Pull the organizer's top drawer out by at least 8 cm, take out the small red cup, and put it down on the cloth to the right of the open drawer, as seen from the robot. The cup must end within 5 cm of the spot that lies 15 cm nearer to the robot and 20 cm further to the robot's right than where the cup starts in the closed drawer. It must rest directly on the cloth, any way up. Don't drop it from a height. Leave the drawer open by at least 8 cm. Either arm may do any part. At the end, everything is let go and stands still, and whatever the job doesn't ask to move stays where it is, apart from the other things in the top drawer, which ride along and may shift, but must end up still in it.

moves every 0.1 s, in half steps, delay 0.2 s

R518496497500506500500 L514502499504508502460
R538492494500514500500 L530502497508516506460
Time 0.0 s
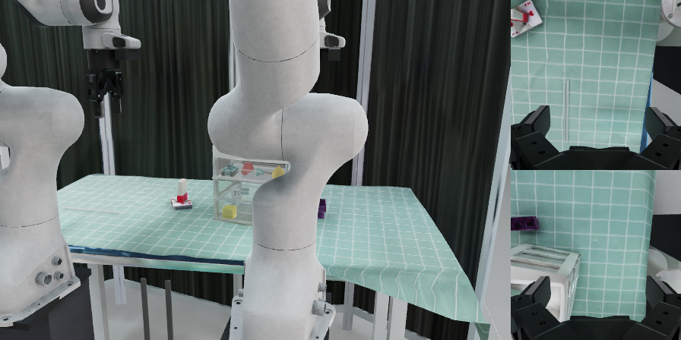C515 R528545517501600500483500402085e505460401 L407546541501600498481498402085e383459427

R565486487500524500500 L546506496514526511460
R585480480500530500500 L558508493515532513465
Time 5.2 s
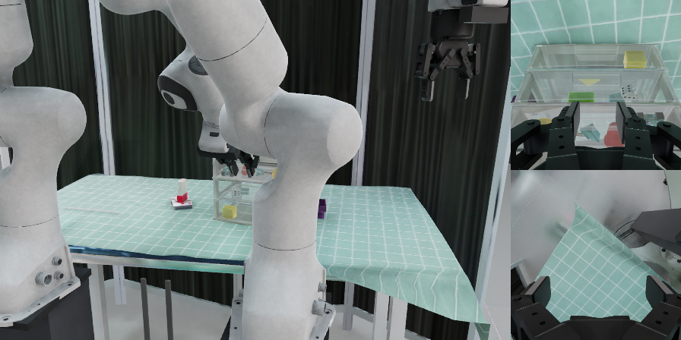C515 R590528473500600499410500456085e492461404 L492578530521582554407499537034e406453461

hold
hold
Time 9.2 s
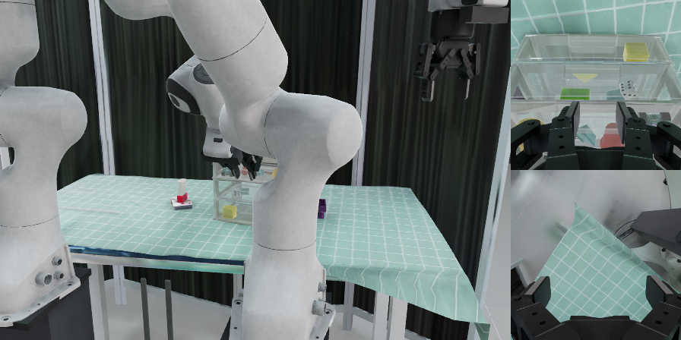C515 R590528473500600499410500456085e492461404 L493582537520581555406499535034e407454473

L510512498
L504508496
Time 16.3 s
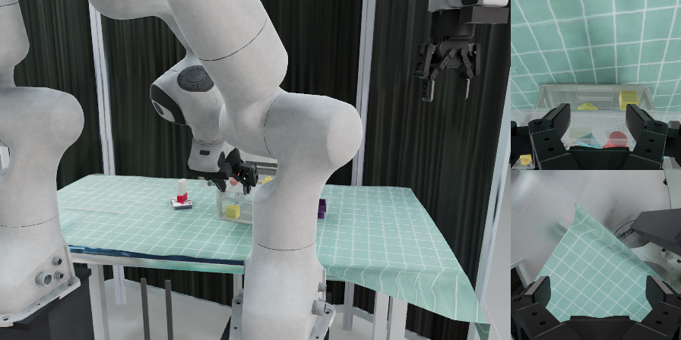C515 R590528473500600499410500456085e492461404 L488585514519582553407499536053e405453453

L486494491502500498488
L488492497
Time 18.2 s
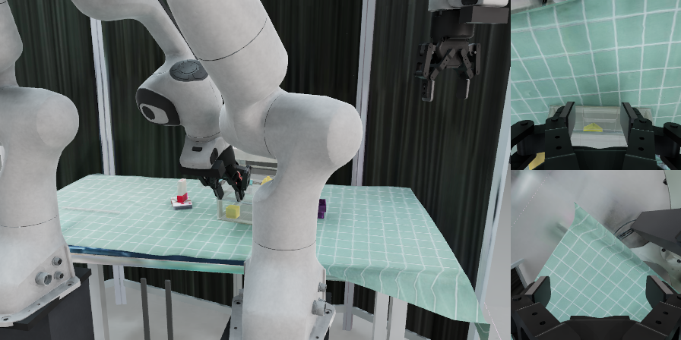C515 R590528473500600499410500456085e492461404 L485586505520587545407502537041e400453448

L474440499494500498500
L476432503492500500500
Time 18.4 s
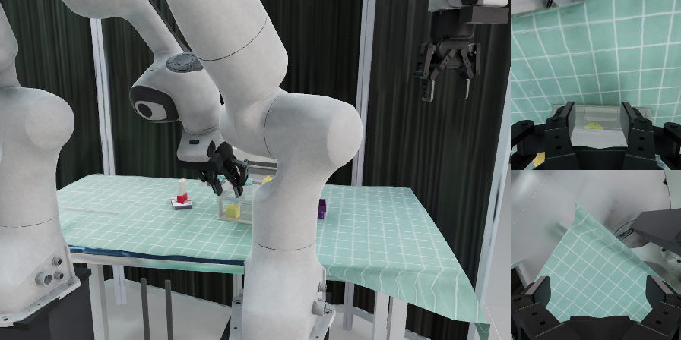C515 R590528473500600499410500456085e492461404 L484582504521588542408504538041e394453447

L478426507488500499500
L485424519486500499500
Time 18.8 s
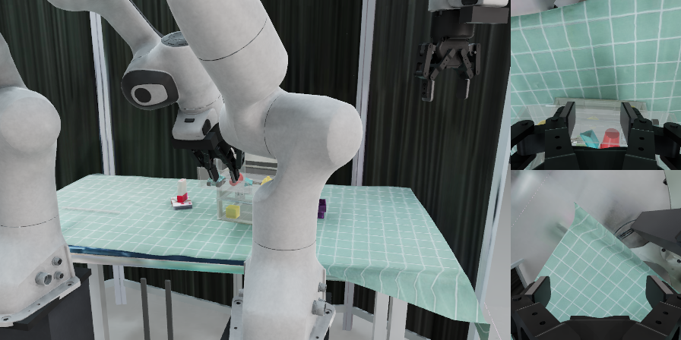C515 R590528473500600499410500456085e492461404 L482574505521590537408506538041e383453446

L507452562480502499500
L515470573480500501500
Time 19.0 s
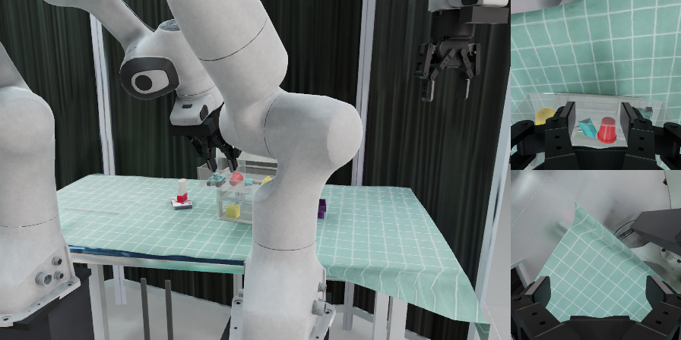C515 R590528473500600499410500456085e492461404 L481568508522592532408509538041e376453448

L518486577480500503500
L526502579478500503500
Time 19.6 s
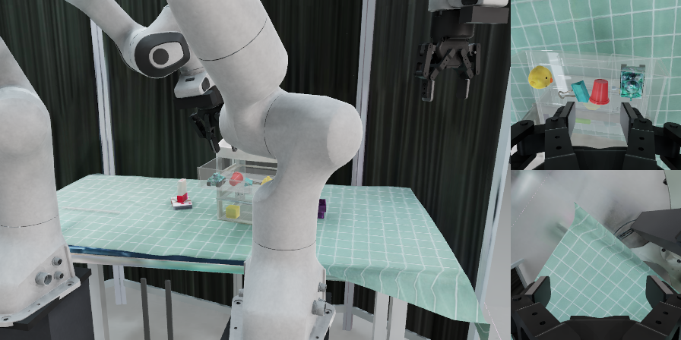C515 R590528473500600499410500456085e492461404 L482562524525595519409517537041e377452457

L526536537488502505500
L523530531490500504500
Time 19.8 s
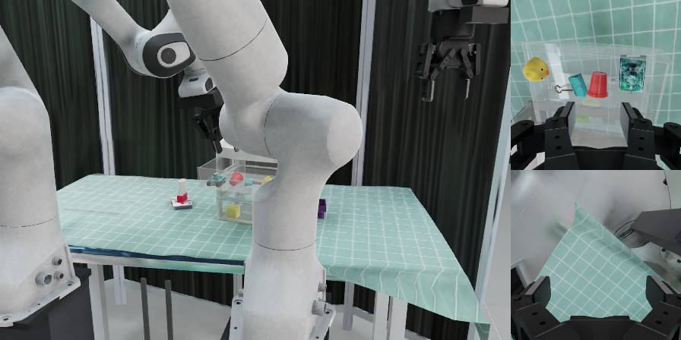C515 R590528473500600499410500456085e492461404 L483563527525596516409518537041e380452461

L521528527494500504500
L519526523
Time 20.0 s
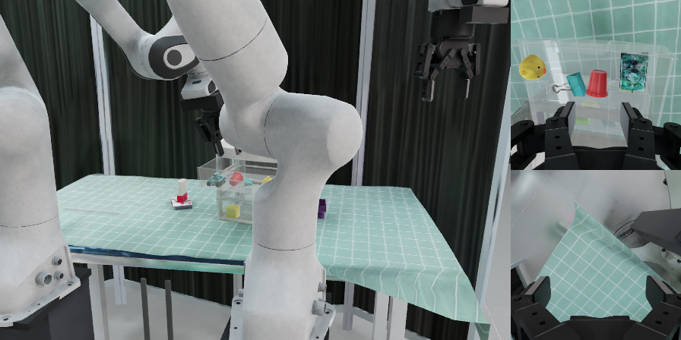C515 R590528473500600499410500456085e492461404 L484566529524596513409518536041e384451463

L517526519
L517526517
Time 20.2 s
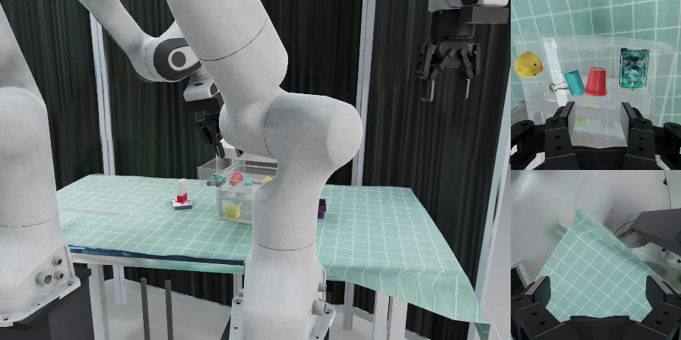C515 R590528473500600499410500456085e492461404 L484567531524596512408518536041e386451465

L515524517
L515522515
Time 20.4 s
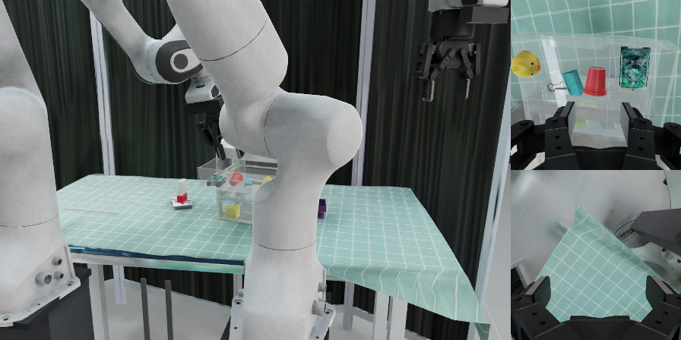C515 R590528473500600499410500456085e492461404 L485569531523597512408518536041e388451466

L515522517
L515520515
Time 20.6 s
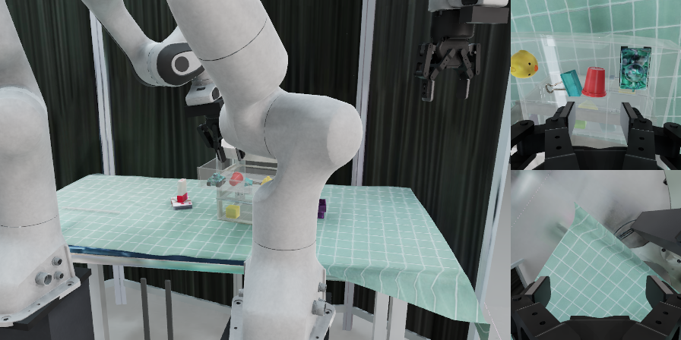C515 R590528473500600499410500456085e492461404 L485570532523597512408518536041e389451466

L515516513
L515512513
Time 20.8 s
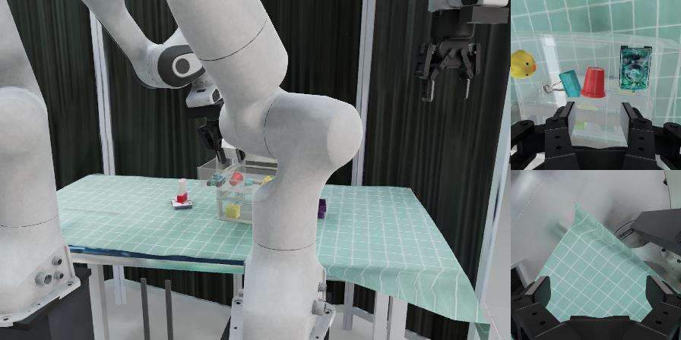C515 R590528473500600499410500456085e492461404 L485571532523597512408518536041e390451467

L514508511
L514506511
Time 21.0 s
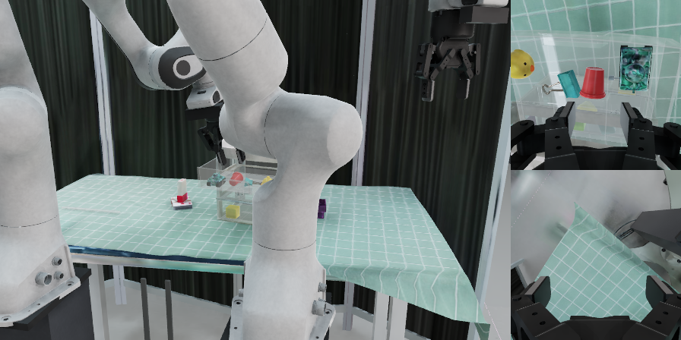C515 R590528473500600499410500456085e492461404 L485572532523597512408518536041e391451467

L514506511
L514506511
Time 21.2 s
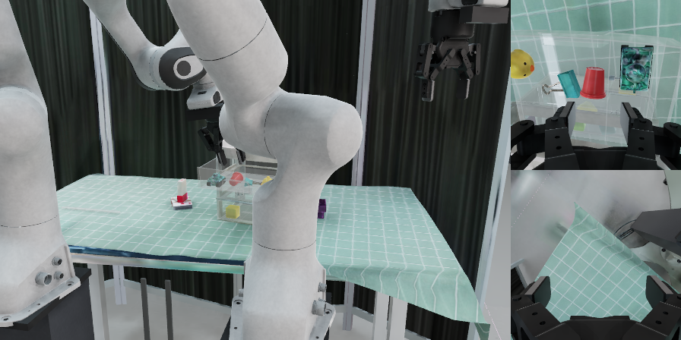C515 R590528473500600499410500456085e492461404 L485572532523597512408518536041e391451467

L512506511
L508506506
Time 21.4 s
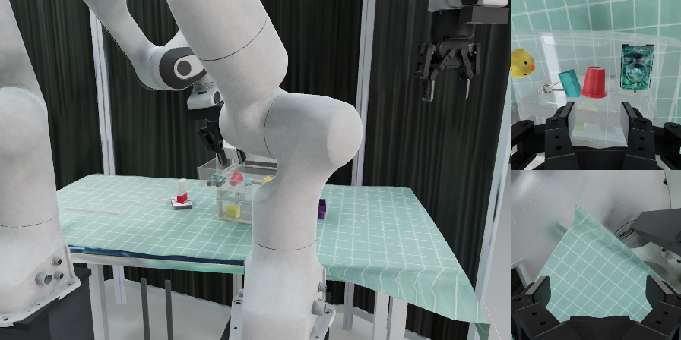C515 R590528473500600499410500456085e492461404 L486572533523597511408518536041e392451467

L504504504
hold
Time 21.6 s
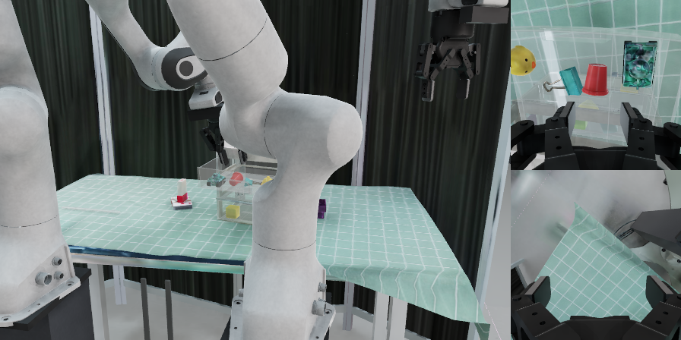C515 R590528473500600499410500456085e492461404 L487572534523597511408518536041e393452468

hold
L498496498
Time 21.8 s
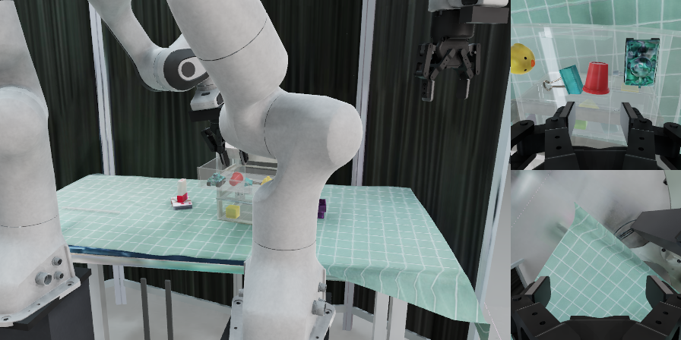C515 R590528473500600499410500456085e492461404 L487573534523597511408517536041e394452469

L498496498
L498496498
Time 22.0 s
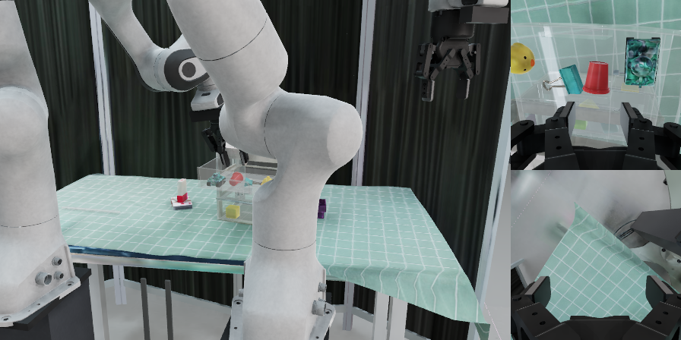C515 R590528473500600499410500456085e492461404 L487573534523597511408517536041e394452469

L498496498
L498496498
L498496498
L498496498
L498496498
L498496498
L498496498
L498496498
L498498498
L498498498
L496500498
L496502498
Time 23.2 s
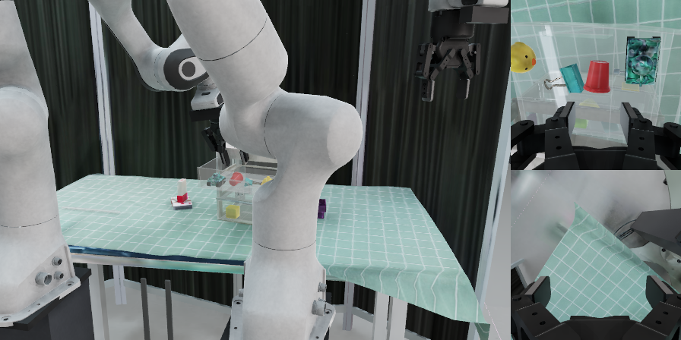C515 R590528473500600499410500456085e492461404 L487573534523597511408518536041e394452469

L496502498
L496502498
L500516496
L504528496
L506530496
L510534498
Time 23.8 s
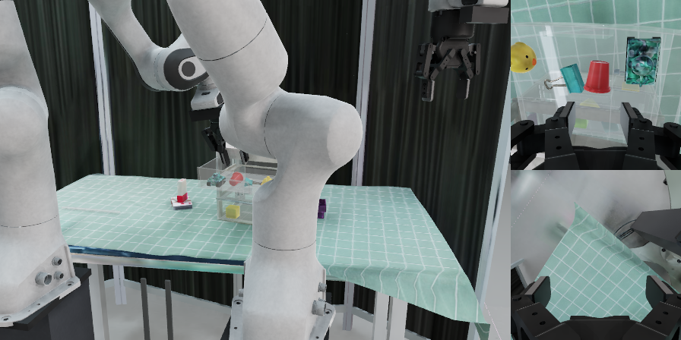C515 R590528473500600499410500456085e492461404 L487573534523597511408518536041e394452469

L512536501
L514538505
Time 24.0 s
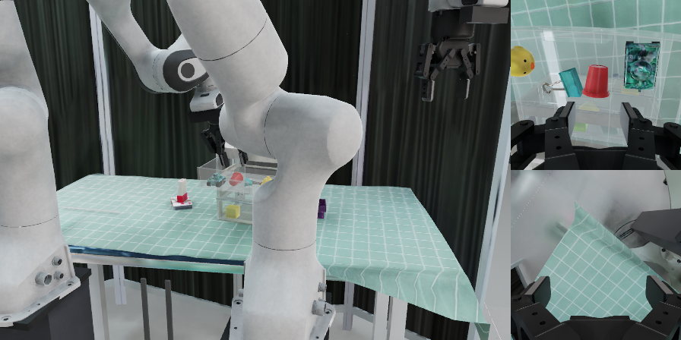C515 R590528473500600499410500456085e492461404 L487574533523597511408518536041e394452469

L512538503
L512536503
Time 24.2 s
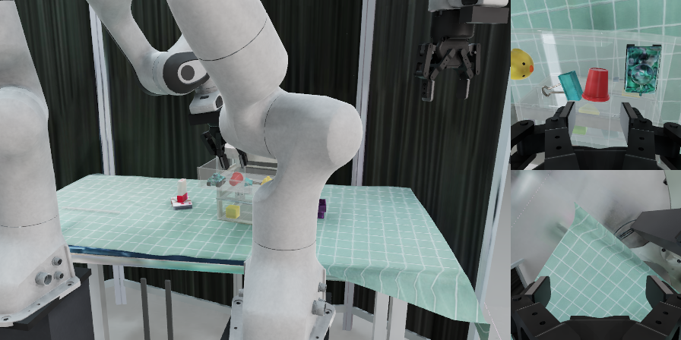C515 R590528473500600499410500456085e492461404 L487575533524597511408518536041e394452469

L512534501
L512530499
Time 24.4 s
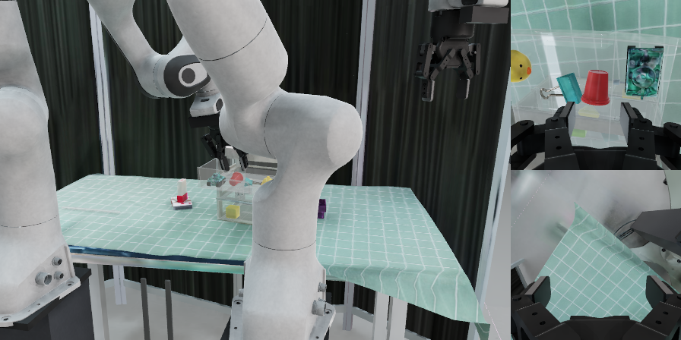C515 R590528473500600499410500456085e492461404 L487576533524597511408518536041e396452469

L510528498
L508528498
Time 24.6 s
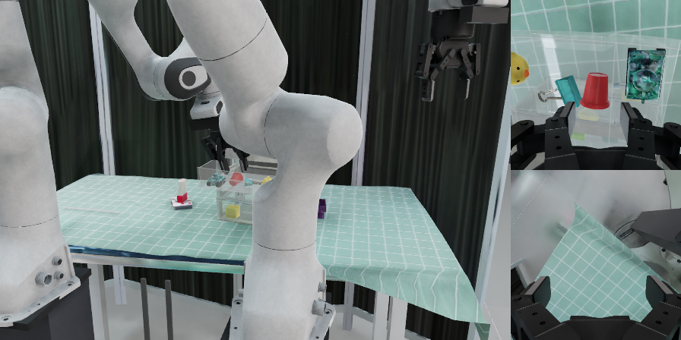C515 R590528473500600499410500456085e492461404 L487578533524597511408518536041e397452470

L508526498
L506526498
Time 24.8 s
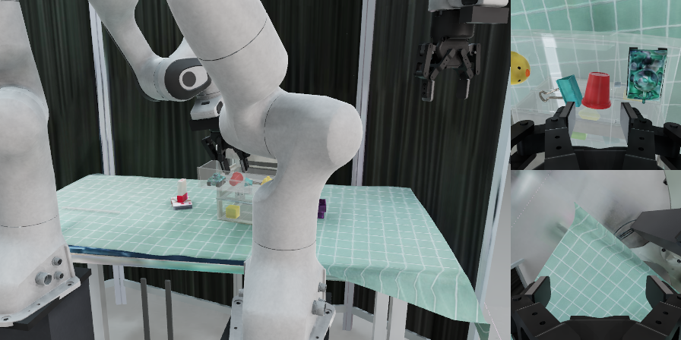C515 R590528473500600499410500456085e492461404 L488578533524596511408519536041e397452470

L506526498
L506526498
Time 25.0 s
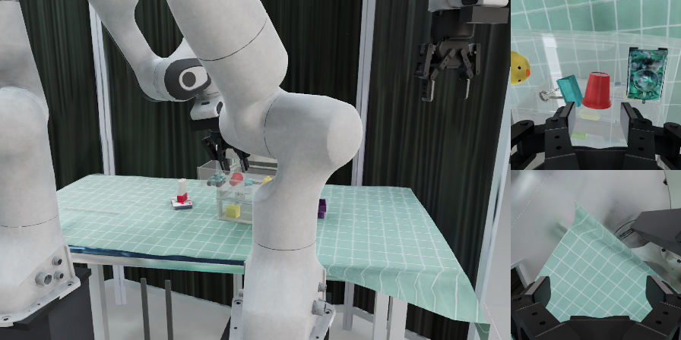C515 R590528473500600499410500456085e492461404 L488578532524596511409519536041e397452470

L508522500
L510512502
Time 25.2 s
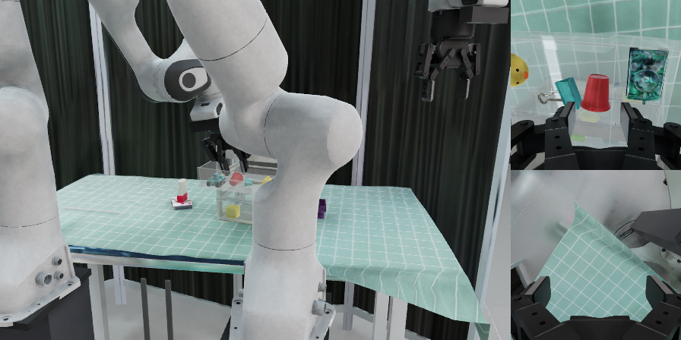C515 R590528473500600499410500456085e492461404 L487579532523597511408518536041e398452470

L508502504
L506498502
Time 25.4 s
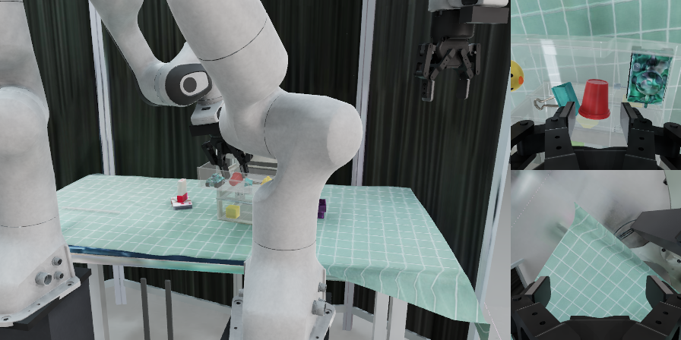C515 R590528473500600499410500456085e492461404 L487581532523597511408518536041e399452471

L504498502
L504498502
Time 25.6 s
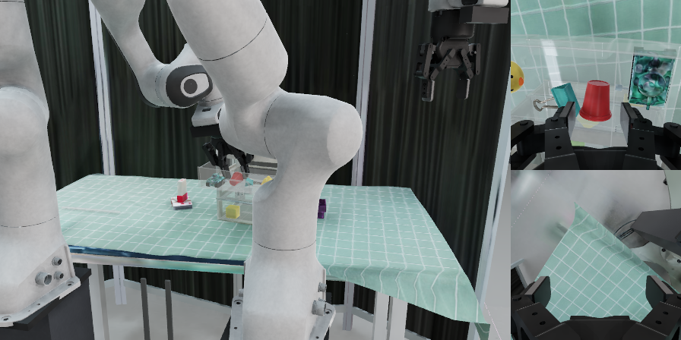C515 R590528473500600499410500456085e492461404 L488582532523597512408518536041e400452471

L504498502
hold
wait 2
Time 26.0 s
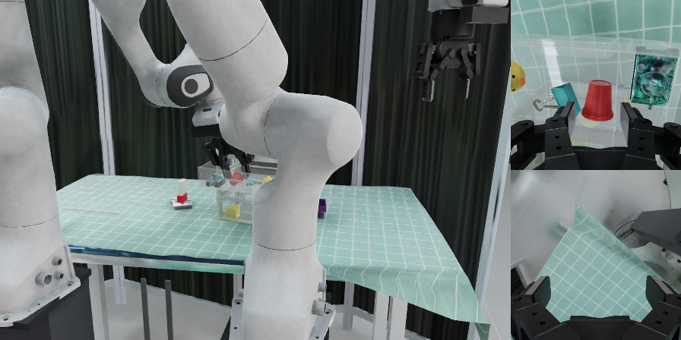C515 R590528473500600499410500456085e492461404 L489581532523597512409518536041e401453471

hold
hold
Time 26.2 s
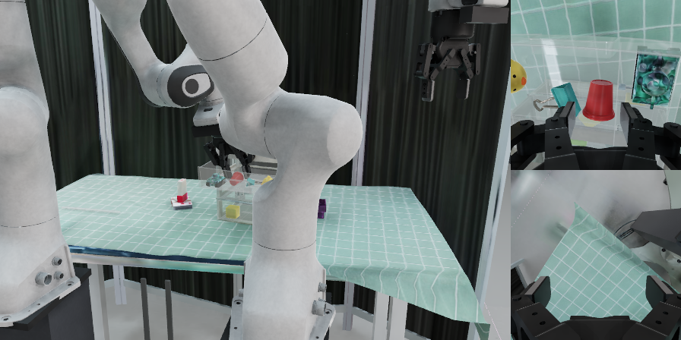C515 R590528473500600499410500456085e492461404 L489581532523597512409518536041e401453471

hold
hold
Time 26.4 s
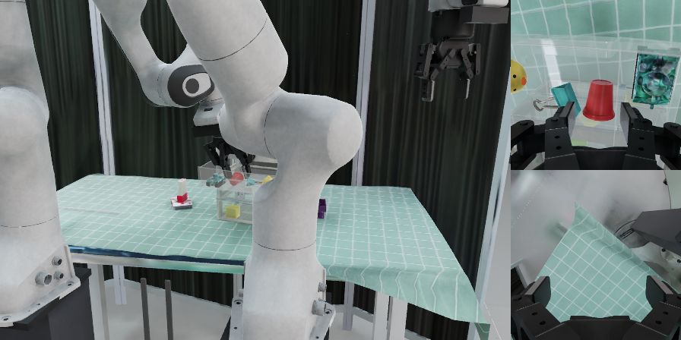C515 R590528473500600499410500456085e492461404 L489581532523597511409518536041e401453471

hold
hold
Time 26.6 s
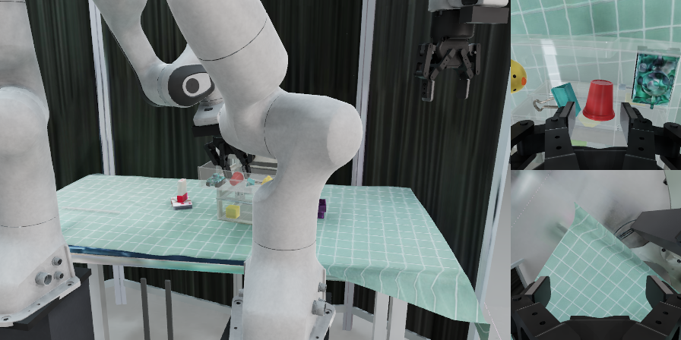C515 R590528473500600499410500456085e492461404 L489581532523597511408517536041e401453471

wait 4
L498498500500500500479
L498498500500500500479
L498498500500500500479
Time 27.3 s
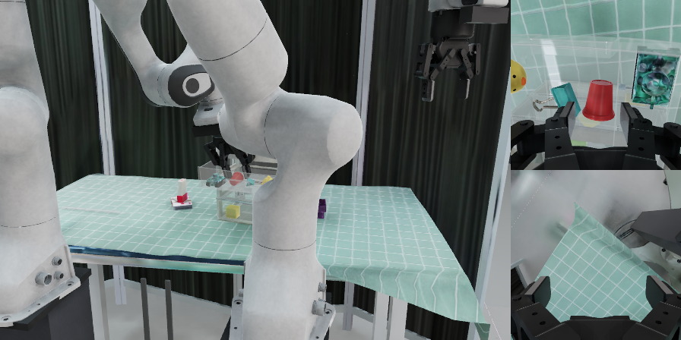C515 R590528473500600499410500456085e492461404 L489581532523597511408517536041e401453471

L494504498500500500493
L494504496500500500493
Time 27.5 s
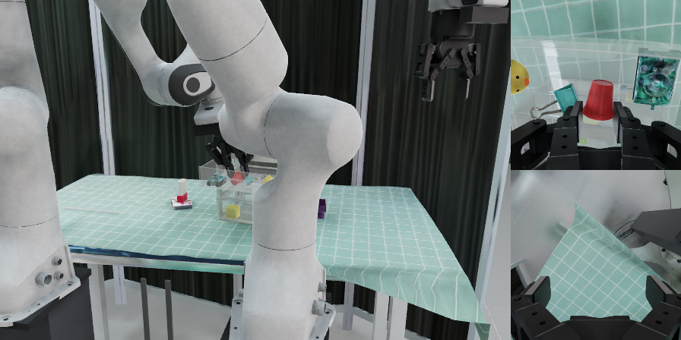C515 R590528473500600499410500456085e492461404 L489581533523597511408518536027e401453471

L494504496500500500493
L494504496
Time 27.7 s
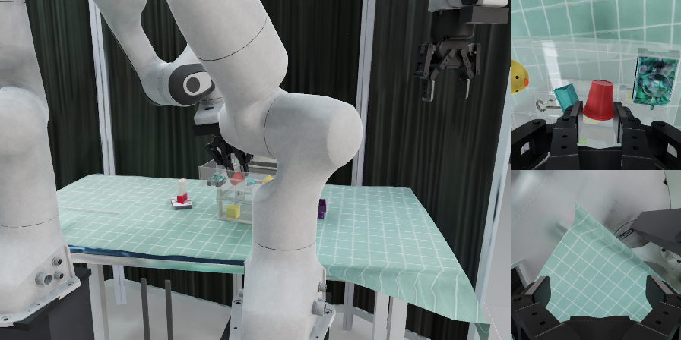C515 R590528473500600499410500456085e492461404 L489581533523597511408518536027e401453471

L494504496
L494504496
L494504496
L494504496
L494504496
L494502496
L494502496
L494502496
L494504496
L494502496
L494502496
L494488496
L494472496
L500440490
L509410484
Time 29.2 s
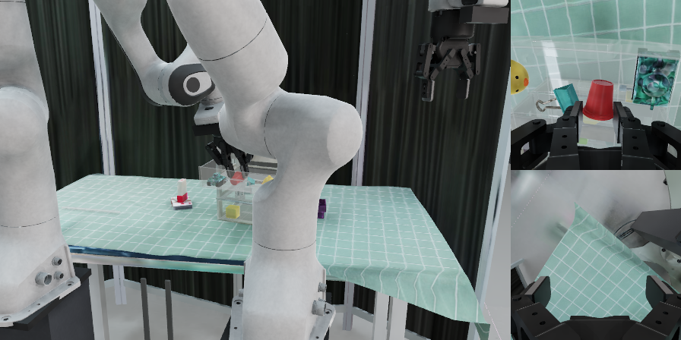C515 R590528473500600499410500456085e492461404 L489581533523597511408518536027e401453471

L541388470504502500490
L570380459506502502490
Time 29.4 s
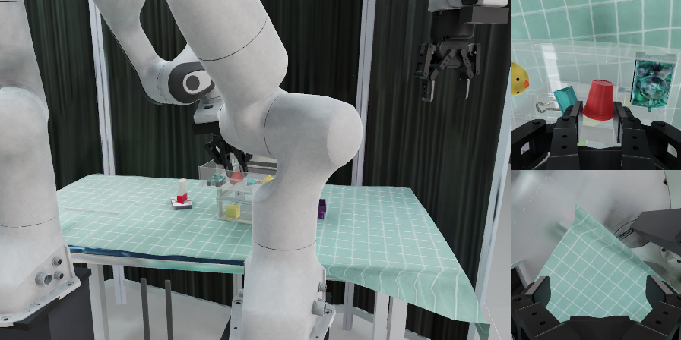C515 R590528473500600499410500456085e492461404 L489579532522597510408517535027e399452470

L588402456506502504490
L596432461508500504490
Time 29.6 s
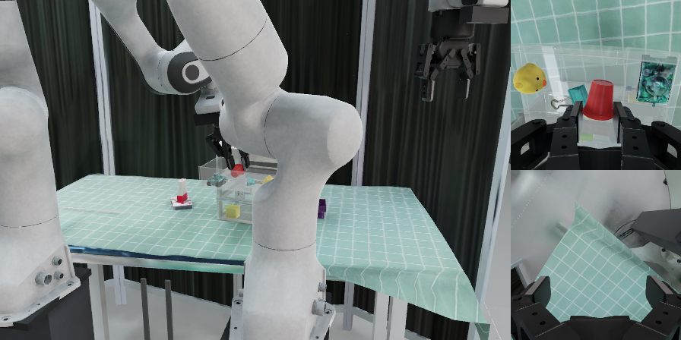C515 R590528473500600499410500456085e492461404 L491573529522597510408517536027e395452468

L594458468508500506490
L595480473508500506490
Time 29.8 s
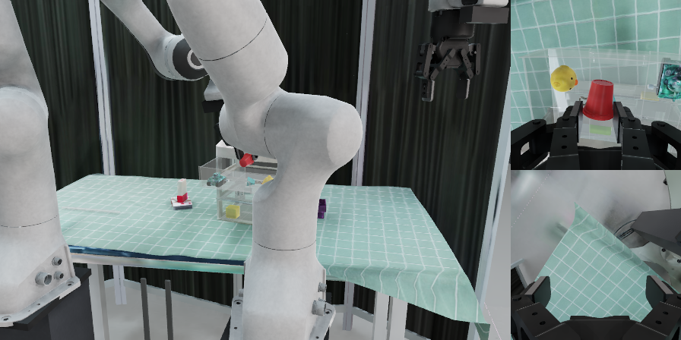C515 R590528473500600499410500456085e492461404 L497566524521597510408516536027e394451466

L603492477506502508490
L607498479506502508490
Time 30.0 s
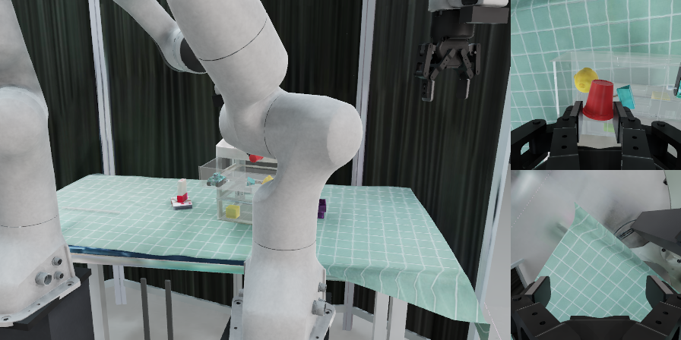C515 R590528473500600499410500456085e492461404 L502563520520597511408515536027e395451465

L613506481508502508490
L615512482508500508490
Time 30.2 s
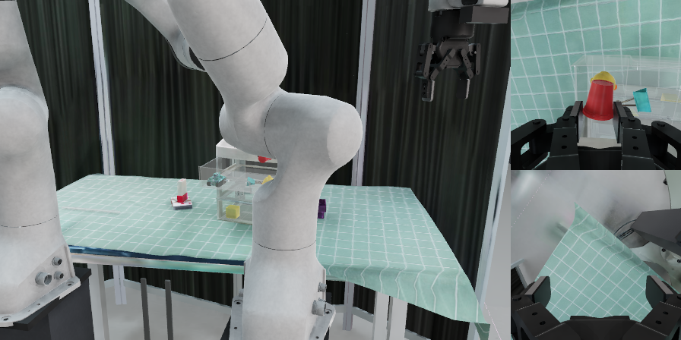C515 R590528473500600499410500456085e492461404 L508563517519598511408514536027e399452466

L613516483508500508490
L611526485508500508490
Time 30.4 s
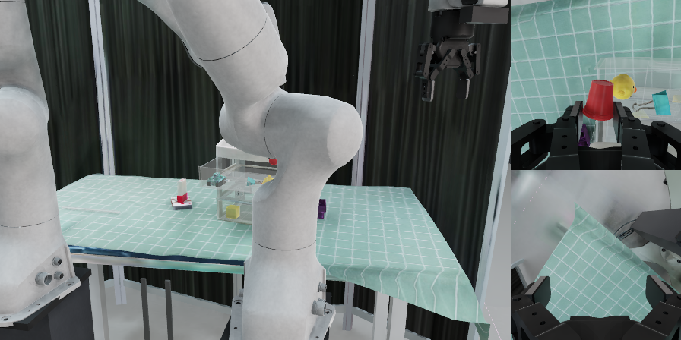C515 R590528473500600499410500456085e492461404 L514564514517598511408512536027e405453467

L609534491508500506490
L604540493508500506490
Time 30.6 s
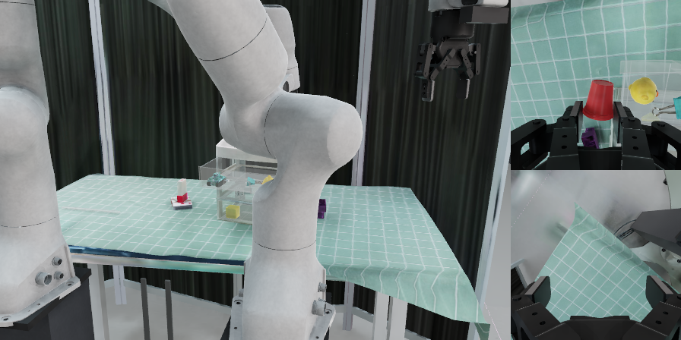C515 R590528473500600499410500456085e492461404 L519565512516598512407511536027e409454468

L592554500510502506490
L584564504510502506490
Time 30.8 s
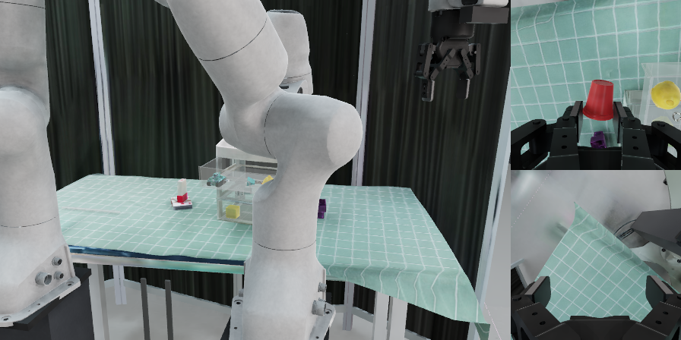C515 R590528473500600499410500456085e492461404 L527569510514598512407509536027e417456470

L576570508510502506490
L563576513510500504490
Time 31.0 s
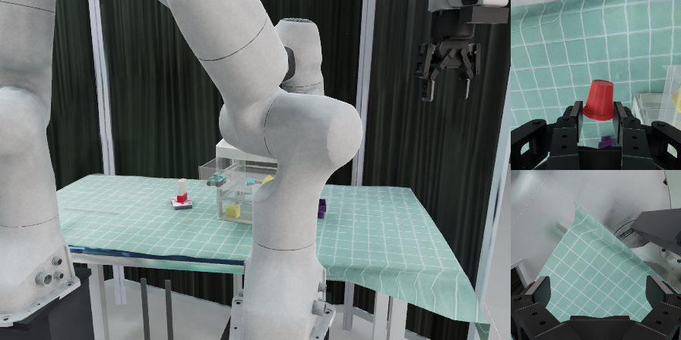C515 R590528473500600499410500456085e492461404 L532574509512599513407507536027e423459472

L557580519510500504490
L549580522510502502490
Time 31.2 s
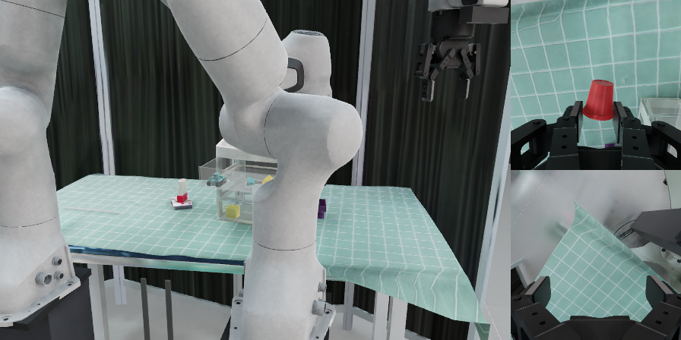C515 R590528473500600499410500456085e492461404 L535580508509599513407504536027e429462473

L543582524510502500490
L537582526510502498490
